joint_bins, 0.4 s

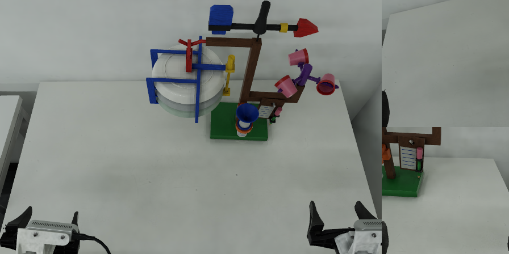R joints -4 14 -14 9 23 -9, 190 -296 212, 94 -2 -34, -1 -100 2, 87. L joints -3 15 -15 1 31 7, 183 298 193, 89 2 -45, -7 -98 -20, 88. Camera -12 5 912, 50 0 -87, 0 -100 0

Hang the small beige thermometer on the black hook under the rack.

128 128 128 128 128 128 255 133 113 131 128 132 112 254
